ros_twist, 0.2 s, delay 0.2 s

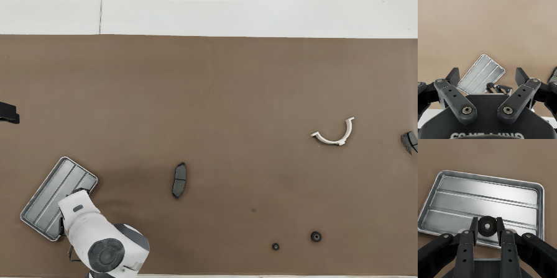R 370 420 66, 23 63 -74, 93 -37 -2, 30. L 561 456 321, 1 0 -100, 11 -99 0, 88. Camera 445 10 887, 14 -1 -99, 0 -100 1

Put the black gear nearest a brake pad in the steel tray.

right_twist: {linear: {x: -0.005, y: 0.013, z: -0.027}, angular: {x: 0.00, y: 0.00, z: 0.00}}
right_gripper: {position: 0.000}
left_twist: {linear: {x: 0.000, y: 0.000, z: 0.000}, angular: {x: 0.00, y: 0.00, z: 0.00}}
left_gripper: {position: 0.088}
